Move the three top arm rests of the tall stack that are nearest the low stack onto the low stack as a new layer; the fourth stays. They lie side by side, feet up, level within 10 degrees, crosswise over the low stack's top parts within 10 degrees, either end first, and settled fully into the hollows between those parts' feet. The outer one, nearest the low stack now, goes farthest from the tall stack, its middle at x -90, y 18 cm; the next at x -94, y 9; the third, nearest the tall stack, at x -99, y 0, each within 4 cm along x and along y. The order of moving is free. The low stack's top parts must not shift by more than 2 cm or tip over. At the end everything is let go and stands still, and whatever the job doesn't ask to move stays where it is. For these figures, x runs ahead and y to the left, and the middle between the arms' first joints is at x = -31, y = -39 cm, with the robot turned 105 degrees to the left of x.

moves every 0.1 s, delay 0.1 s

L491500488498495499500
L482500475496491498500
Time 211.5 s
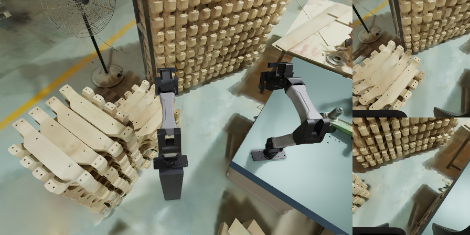C557 R636719446496567574600498507074 L489719436495566575600501506074

L479500467495488497500
L475505458492486496500
L476511454489485495500
L477516455487486495500
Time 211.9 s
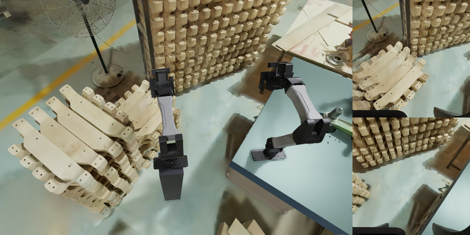C557 R636719446496567574600498507074 L482715430487564576599499517074

L478519453485486494500
L479518452485486494500
L481517453486487493500
L482514453487487493500
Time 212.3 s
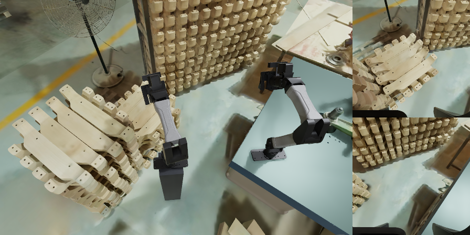C557 R636719446496567574600498507074 L473716418477569568594498533074

L483512453488487493500
L486510457489489493500
L487509457490490492500
L487509456490490492500
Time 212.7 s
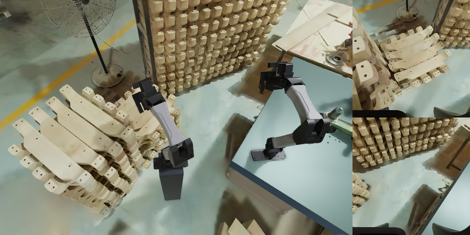C557 R636719446496567574600498507074 L463717406468575558586498550074

L488509458490491492500
L489510459490492492500
L489510459490492491500
L490511461491493491500
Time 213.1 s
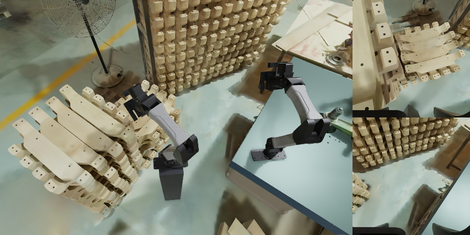C557 R636719446496567574600498507074 L456717396463578550578498562074

L489512462491493491500
L489514465491493490500
L490514468491493490500
L496513478493497490500
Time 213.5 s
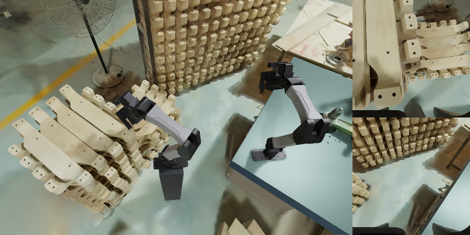C557 R636718446496567574600498507074 L448717382457582538567500575074

L499511482494498491500
L500510483495499491500
L499510483495498491500
L500511485496498491500
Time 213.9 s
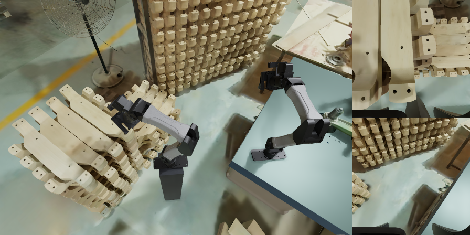C557 R636718446496567574600498507074 L444718376457584532561501579074

L501511489496499491500
L503510491497500492500
L503509492497500492500
L503509491497500492500
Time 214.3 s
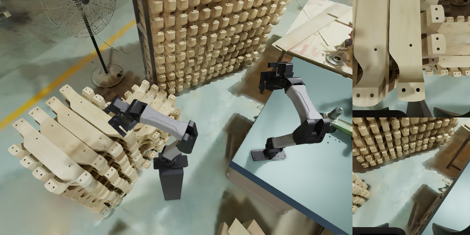C557 R636718446496567574600498507074 L442719372457586529558502581074

L502509491497499492500
L503510493497500492500
L506509495498501492500
L507509497498501492500
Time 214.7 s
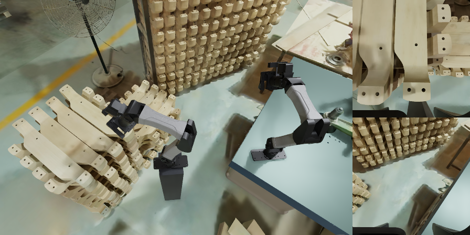C557 R636718446496567574600498507074 L440719370457586526556503583074

L507508498498501493500
L507509499499502493500
L507509499499502493500
L507508499499501493500
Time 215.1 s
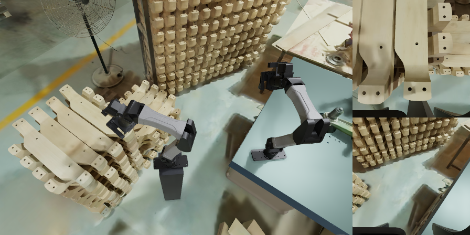C557 R636718446496567574600498507074 L440719369458587526556502583074

L506505499499501495500
L504503500
hold
hold
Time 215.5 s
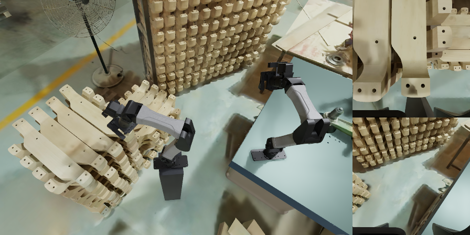C557 R636718446496567574600498507074 L442721369463589525557500582074

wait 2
L495507506499500499500
L491515511497500496500
L487522515496500495500
L485525516495499495500
L485523511497498499500
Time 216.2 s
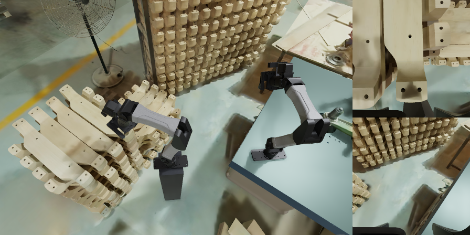C557 R636718446496567574600498507074 L442724372469592525559498580074

L486522506497497502500
L488521503498496503500
L488521503498497503500
L486523504498497504500
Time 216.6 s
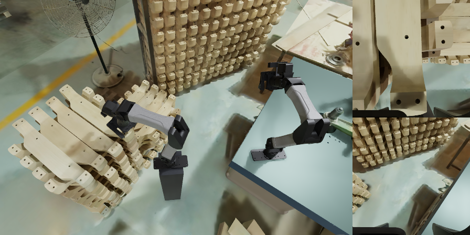C557 R636718446496567574600498507074 L440730375473593524560497580074

L485527505498497504500
L483530506498497504500
L482532507498497504500
L483523505499497504500
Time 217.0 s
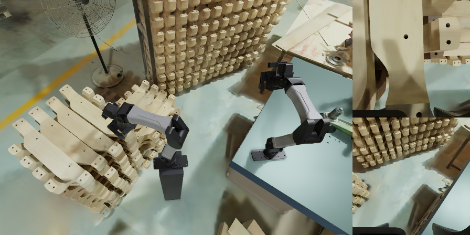C557 R636718446496567574600498507074 L438737376474594523560497580074

L486514504499497505500
L488506502499497505460
L491505501499497504460
L494506501499497503460
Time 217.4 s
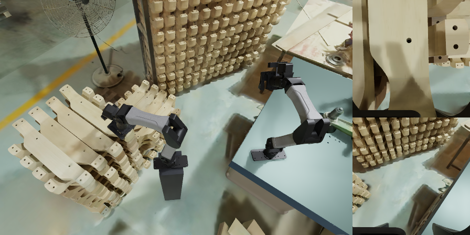C557 R636718446496567574600498507074 L436741377472593523559498580061

L494506501499497503460
L494506502499498502460
L495505502500498502460
L505499494
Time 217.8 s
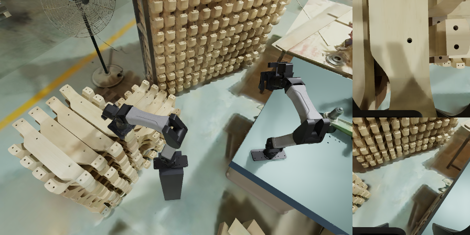C557 R636718446496567574600498507074 L436741377472593522559499581060

L516492487
L527490479
L540488472
L538489473
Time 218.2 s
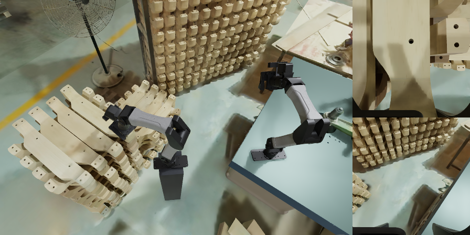C557 R636718446496567574600498507074 L438741375469592523557499582059

L542489471
L542491471
L541492472
L544494471
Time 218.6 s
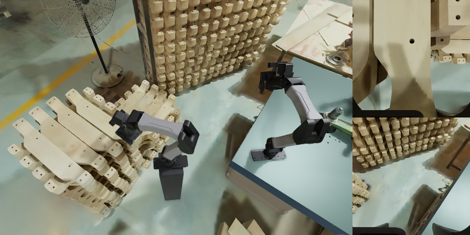C557 R636718446496567574600498507074 L448740367469593522557499582059

L544496471
L534496479
L529498484
L524501487
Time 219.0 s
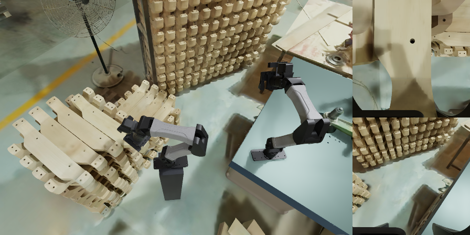C557 R636718446496567574600498507074 L458741360469593521556500583059

L522505488
L522507489
L518505493
L515503496
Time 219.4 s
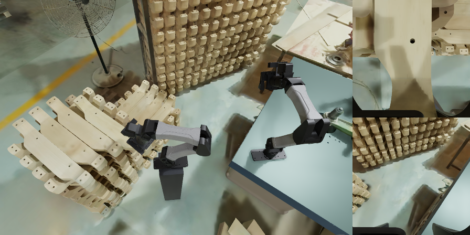C557 R636718446496567574600498507074 L461743357468592521556501583059

L513501498500501497490
L513501499500501497490
L513501499500501497516
L513501498500501497516
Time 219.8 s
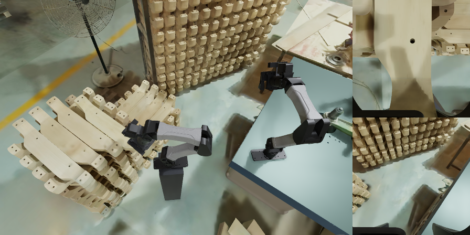C557 R636718446496567574600498507074 L462743356467592521557502582059

L513501499500501497515
L510501499500501497500
L505501500
hold
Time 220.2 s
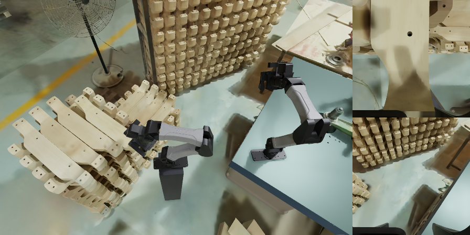C557 R636718446496567574600498507074 L465743356468592521557501582074

L500482500
L500465499502500501500
L497449498504500506500
L494444498506501510500
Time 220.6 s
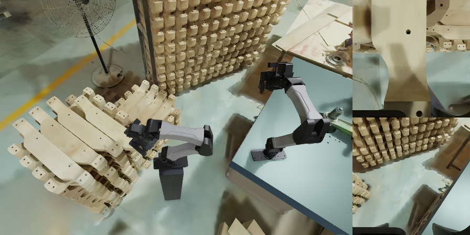C557 R636718446496567574600498507074 L466738355468592521557500582074

L498463500505502506500
L501481502503503502500
L501494504502504499500
L499496503
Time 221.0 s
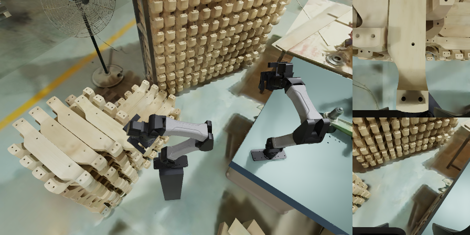C557 R636718446496567574600498507074 L466727354462589525556501583074

L497495502
L496495501
L495495501
L496495500
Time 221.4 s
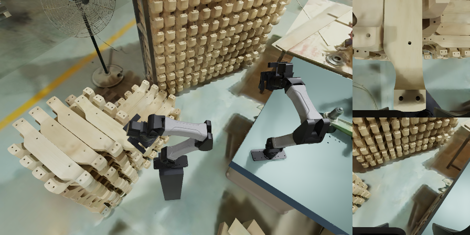C557 R636718446496567574600498507074 L466727355464589526558499582074

L497497500
L498498500
hold
hold
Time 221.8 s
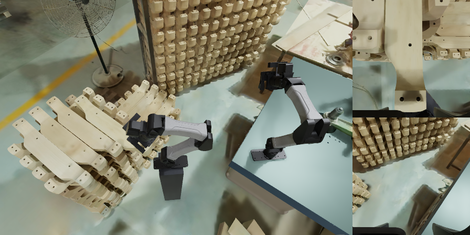C557 R636718446496567574600498507074 L465726355463589527558500582074

L484503500507499502500
L469507500515499503500
L459510500520499504500
L455513503523502506500
L463514505524503507500
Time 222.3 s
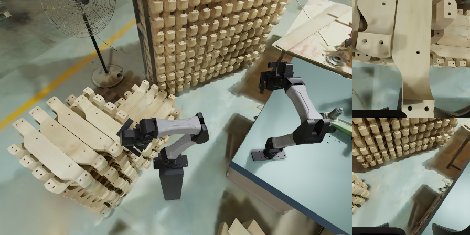C557 R636718446496567574600498507074 L458728353462585536552488585074

L471513505525502507500
L478513504525501506500
L482512504525500505500
L484513504525499503500
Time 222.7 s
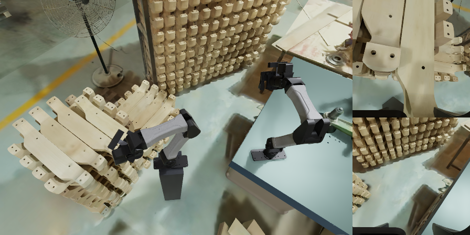C557 R636718446496567574600498507074 L451732353460575553549469581074

L485514503525498503500
L487514505524498501500
L489515506524497500500
L491515509523497497500
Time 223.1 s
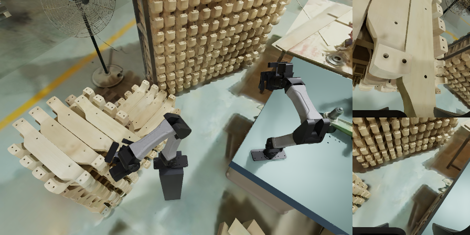C557 R636718446496567574600498507074 L446736352458559569545448572074

L492516510523497495500
L494516512521497494500
L495516512519497494500
L497514515513498495500
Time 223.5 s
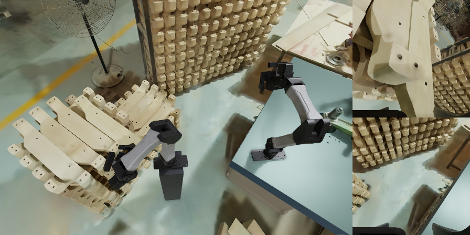C557 R636718446496567574600498507074 L443741355460543581538427557074

L498512518509500496500
L499512520506501497500
L500512522506502495500
L501513522505502494500
